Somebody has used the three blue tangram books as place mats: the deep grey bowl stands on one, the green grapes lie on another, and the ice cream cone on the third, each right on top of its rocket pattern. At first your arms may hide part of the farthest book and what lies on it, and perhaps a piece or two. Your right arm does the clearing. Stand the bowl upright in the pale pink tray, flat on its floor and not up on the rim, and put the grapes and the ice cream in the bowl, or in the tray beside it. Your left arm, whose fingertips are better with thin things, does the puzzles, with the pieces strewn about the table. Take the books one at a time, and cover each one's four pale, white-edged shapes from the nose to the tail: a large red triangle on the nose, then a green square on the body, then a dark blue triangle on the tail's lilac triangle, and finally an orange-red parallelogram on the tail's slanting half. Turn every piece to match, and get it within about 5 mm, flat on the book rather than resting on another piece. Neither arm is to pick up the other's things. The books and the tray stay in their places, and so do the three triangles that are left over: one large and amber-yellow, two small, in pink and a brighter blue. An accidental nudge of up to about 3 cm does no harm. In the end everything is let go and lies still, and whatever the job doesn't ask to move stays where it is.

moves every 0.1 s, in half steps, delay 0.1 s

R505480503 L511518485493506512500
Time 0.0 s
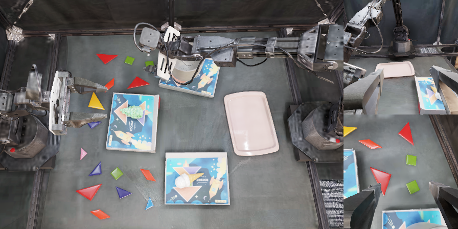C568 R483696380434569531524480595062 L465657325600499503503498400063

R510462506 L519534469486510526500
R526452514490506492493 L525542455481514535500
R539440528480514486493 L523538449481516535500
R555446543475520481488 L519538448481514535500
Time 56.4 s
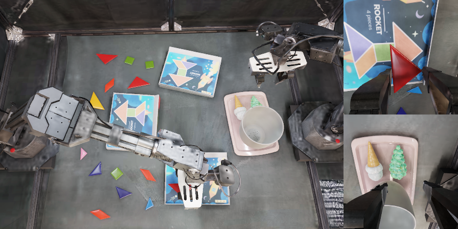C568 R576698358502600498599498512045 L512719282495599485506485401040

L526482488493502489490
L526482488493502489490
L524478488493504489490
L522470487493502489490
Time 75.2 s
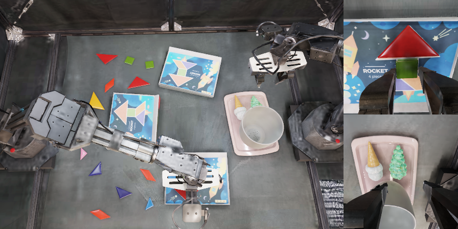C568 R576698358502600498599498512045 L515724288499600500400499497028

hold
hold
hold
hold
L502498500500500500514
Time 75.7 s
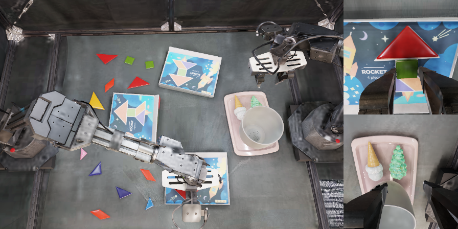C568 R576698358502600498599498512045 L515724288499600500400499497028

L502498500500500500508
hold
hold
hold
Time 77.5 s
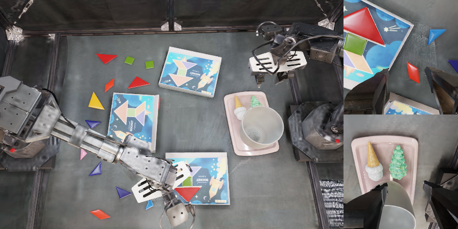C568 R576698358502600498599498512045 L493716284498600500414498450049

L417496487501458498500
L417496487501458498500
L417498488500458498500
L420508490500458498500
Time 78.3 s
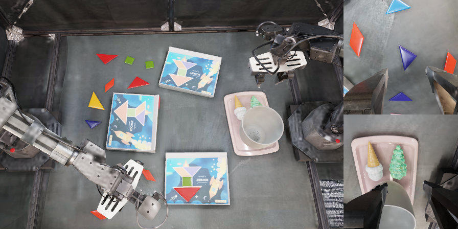C568 R576698358502600498599498512045 L468717280498600500450499413051

L482538502500476500500
L484532504502484500500
L487532505502492501500
L491532504
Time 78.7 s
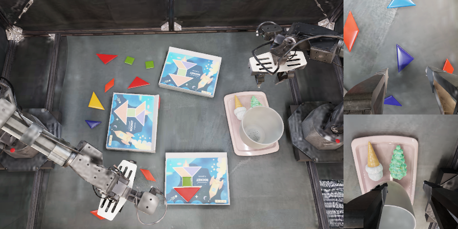C568 R576698358502600498599498512045 L466721279500600499463499407051

L491532504
L491530506
L491528506
L491530506
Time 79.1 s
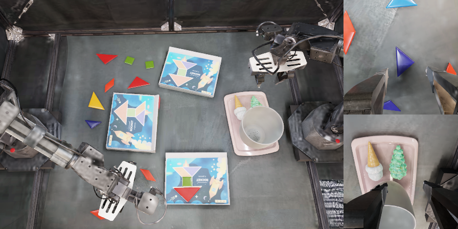C568 R576698358502600498599498512045 L466724279500600499463499407051

L491526506
L491518506
L491514506
L491512506
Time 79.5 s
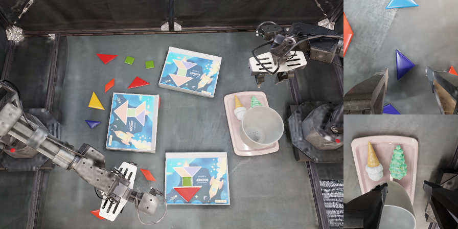C568 R576698358502600498599498512045 L466726279500600499463499407051

L491512506
L491512506
L493510504
L497506503
L498504500
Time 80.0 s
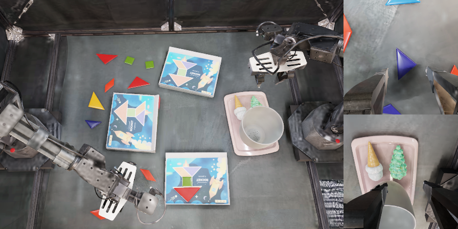C568 R576698358502600498599498512045 L465727280499600500463500407051

hold
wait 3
L500506500
L498514500
L498516500
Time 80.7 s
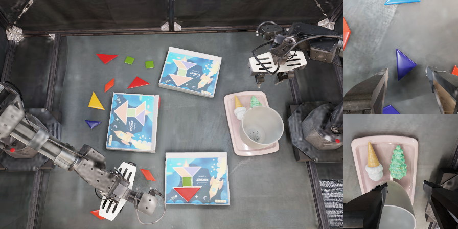C568 R576698358502600498599498512045 L465729280499600500463500407051

L498514500
L500512502
L500510500
L500508502
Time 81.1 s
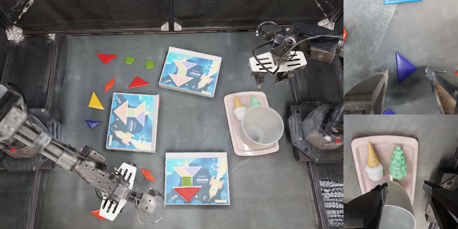C568 R576698358502600498599498512045 L465731280499600500463500407051

L500504500
L500504500
L500504500
L500504502500500500492
L500504500500500500492
L500504502500500500484
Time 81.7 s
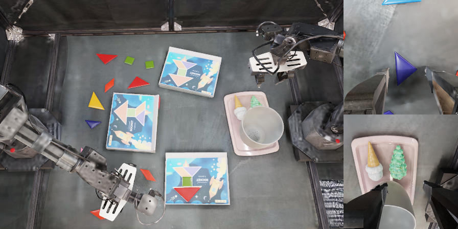C568 R576698358502600498599498512045 L465731280499600500462500407047

L501504506500500502484
L502504508502500501484
L502504510502498501484
L502504510502500500484
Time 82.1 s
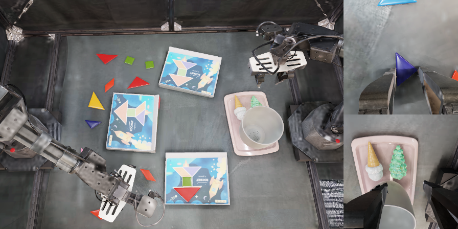C568 R576698358502600498599498512045 L465731279499600500462500407028

L502504508502500500484
L500504508502500501492
L500504508500500502492
L502498508500500502492
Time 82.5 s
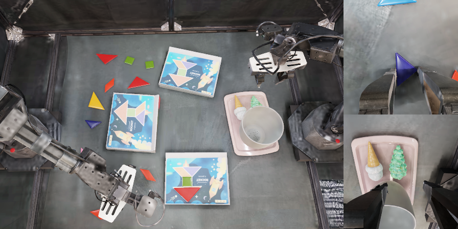C568 R576698358502600498599498512045 L465731279499600500462500408028

L504494507
L504474507
L505454505
L521418503497492497490
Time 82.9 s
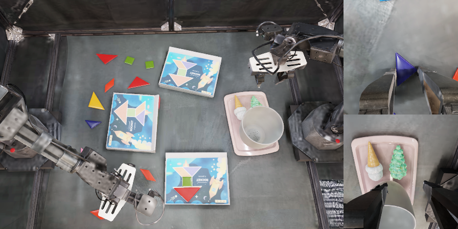C568 R576698358502600498599498512045 L464730280497600501462500407028

L537392502492484494490
L562412510490482494490
L578440517491482496490
L587460519493484496490
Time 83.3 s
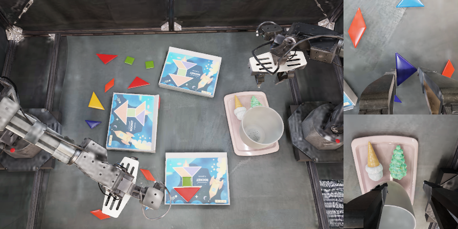C568 R576698358502600498599498512045 L471717282498600499471498404028

L587474521493486497490
L588480518493486497490
L589482520493486497490
L589482520493486497490
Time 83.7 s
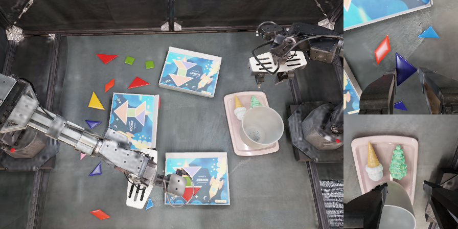C568 R576698358502600498599498512045 L485716286497600496480496402028

L589480522493488497490
L589480520493488497490
L589480522493486497490
L589478522493486497490
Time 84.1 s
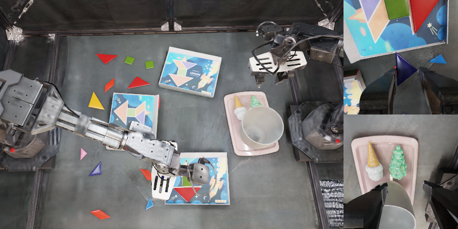C568 R576698358502600498599498512045 L499716290497600494488493401028

L589476522493486497490
L563476514493492496490
L554486510495492495490
L551492509495490495490
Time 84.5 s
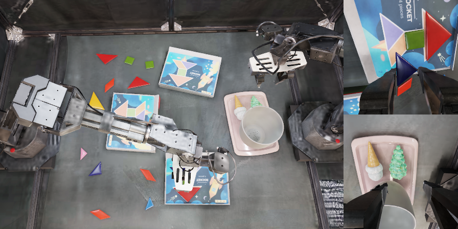C568 R576698358502600498599498512045 L510716294496600491494491401028

L553494508495490495490
L548490511495490495490
L541486509495492495490
L528488506497496495490
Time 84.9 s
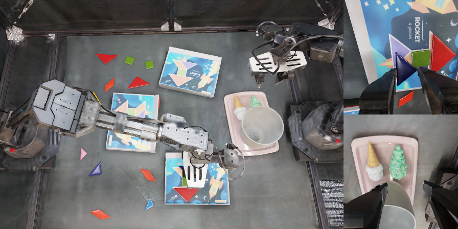C568 R576698358502600498599498512045 L516719296496599490499490401028

L521492501497498495490
L516494498497500495490
L516492498497500495490
L516490500496498493490
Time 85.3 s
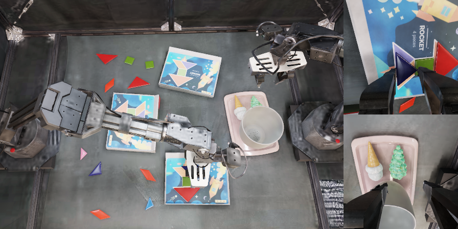C568 R576698358502600498599498512045 L518721296496599489500489401028

L516490500498500492490
L515488501499500494490
L510486500
L510480500
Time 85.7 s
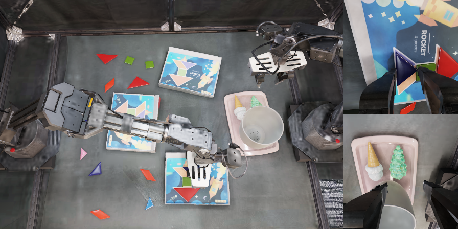C568 R576698358502600498599498512045 L518724296496599489500489401028

L510478500499500494490
L512476499499500494490
L510478500499500494490
L506482501
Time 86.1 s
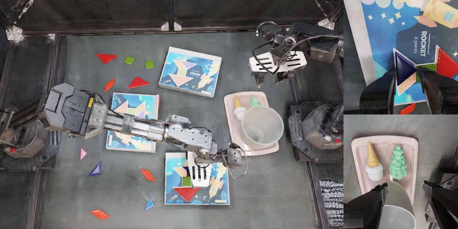C568 R576698358502600498599498512045 L519723296497599489500489401028

L506482499
L506484501
L504488499
L502490500
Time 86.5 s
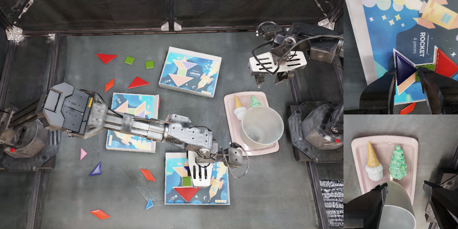C568 R576698358502600498599498512045 L520722296498599489500489401028

L500496498
hold
hold
hold
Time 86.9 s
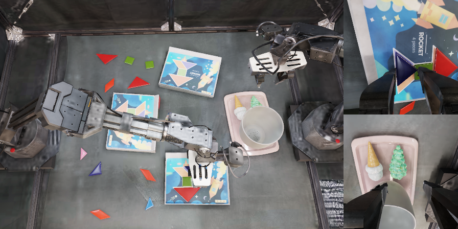C568 R576698358502600498599498512045 L520721296499599488500488401028

hold
L499508502
L499512502
L496518501499498502490
L495522503
L493522504
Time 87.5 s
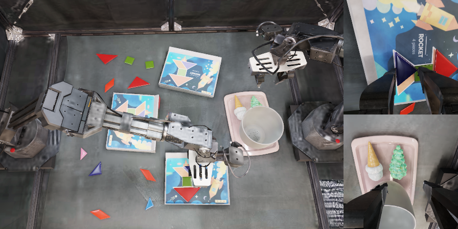C568 R576698358502600498599498512045 L520721296500599488500488401028

L494520501
L494520499
L494516499
L494516499
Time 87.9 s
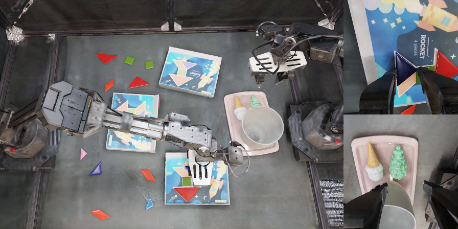C568 R576698358502600498599498512045 L520722296500599488501488401028

L494516499
L494514501
L494514501
L496512501
L496512501
L498508500
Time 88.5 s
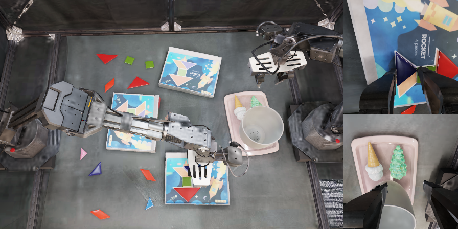C568 R576698358502600498599498512045 L520723296499599488501488401028

L498506500
hold
hold
hold
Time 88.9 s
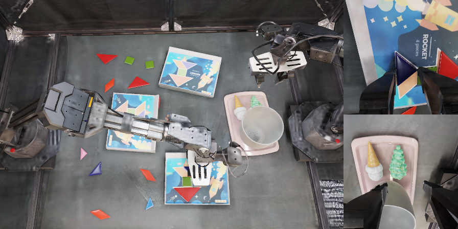C568 R576698358502600498599498512045 L520724296498599488501488401028

hold
L500500500500500500514
L500500500500500500508
hold
hold
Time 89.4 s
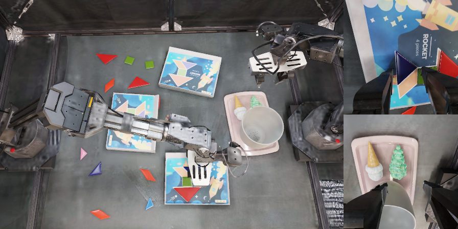C568 R576698358502600498599498512045 L520724296498599488501488401036

hold
hold
L502496500
L504490499
L500470500
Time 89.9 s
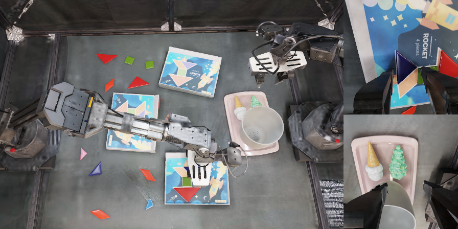C568 R576698358502600498599498512045 L519724296498599488501488401036

L498448499
L485440497503514493500
L474434496504530489500
L455450494504540489504
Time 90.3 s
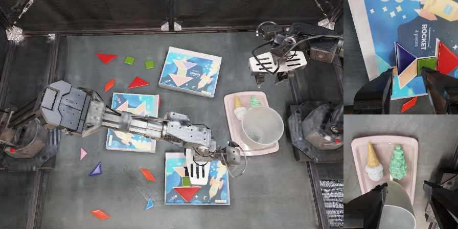C568 R576698358502600498599498512045 L516719298496599489494489401036

L442468487504544491500
L435478486506546490505
L433482487506546490500
L434486489504544493500
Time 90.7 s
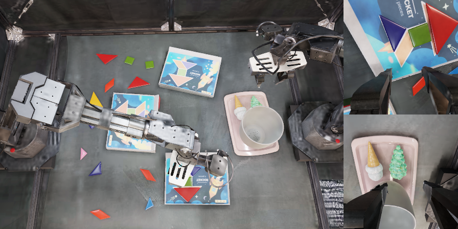C568 R576698358502600498599498512045 L507717297497600492470492405040

L434486489504544493500
L434488491505544495500
L434490489505546495500
L436504490505546495500
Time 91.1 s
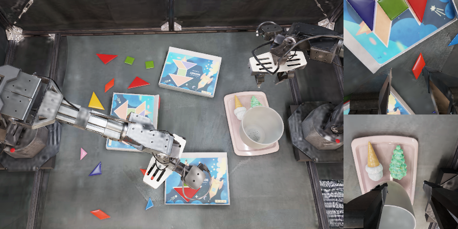C568 R576698358502600498599498512045 L495716296497600495445495417041

L442514491505542495500
L461512491503528497500
L476518493503526497500
L485526495503528497500
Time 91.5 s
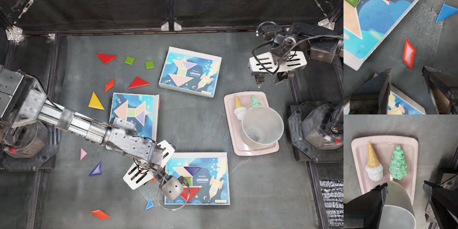C568 R576698358502600498599498512045 L486719295498600499426498433041

L488526494503528497500
L490518494502518500500
L492518494500508500500
L495520495
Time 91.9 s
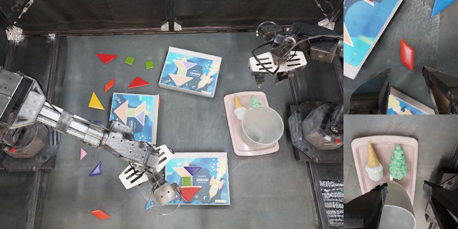C568 R576698358502600498599498512045 L485722295499600500419499441041

L495524495
L495526497
L495526495
L493526496
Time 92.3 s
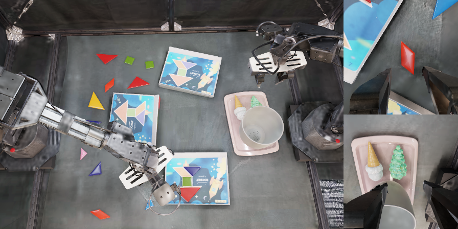C568 R576698358502600498599498512045 L485724295500600500419500442041

L493522496
L493514496
L493510497
L495510497
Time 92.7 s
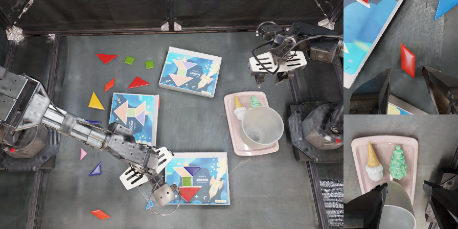C568 R576698358502600498599498512045 L485726295500600500419500442041

L495510497
L495510497
L495506497
L497504497
L497502497
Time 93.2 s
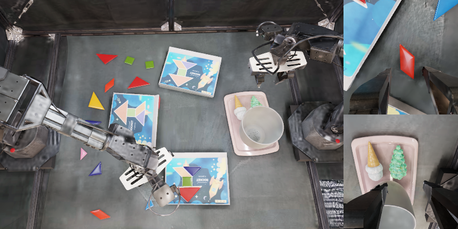C568 R576698358502600498599498512045 L484727295499600500419499442041

hold
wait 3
L500508500
L500514500
L500516500
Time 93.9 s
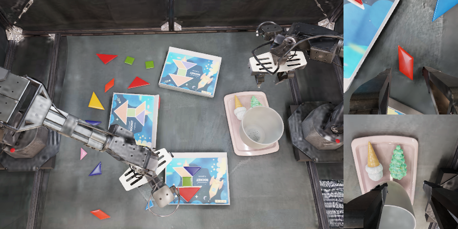C568 R576698358502600498599498512045 L484729295499600500418499442041

L500514500
L502510500
L500510500
L502506500
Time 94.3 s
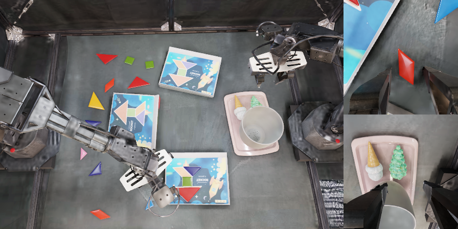C568 R576698358502600498599498512045 L484731295499600500418499442041

L500506500
L500506500
L500506500
L500506502500502500492
L500506500500502500492
L498506500500500502484
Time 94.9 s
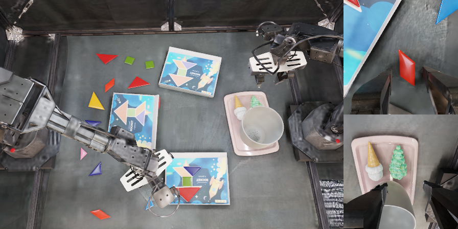C568 R576698358502600498599498512045 L484731295500600500418500443035

L496506501500500502484
L499506502500500502484
L499506504502500501486
L499506504502500501487
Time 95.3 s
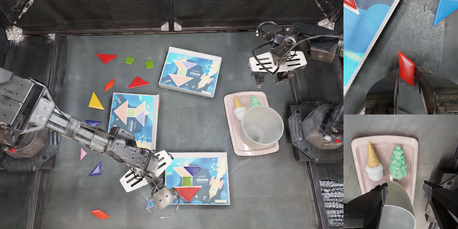C568 R576698358502600498599498512045 L484731294499600500418499443020

L499506506502500501488
L499506506500498502492
L499506506500500502492
L501500506500498502492
